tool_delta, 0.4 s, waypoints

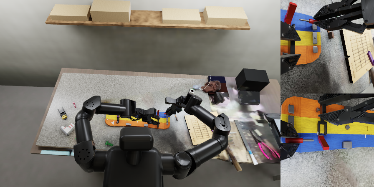R 224 1281 608, -40 92 3, 7 0 100, 10. L 145 1280 538, 71 70 2, -6 9 -99, 29. Camera 1344, 0 85 53, 100 0 0

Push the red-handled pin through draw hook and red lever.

R500500500500500500490 L495498505500498500471
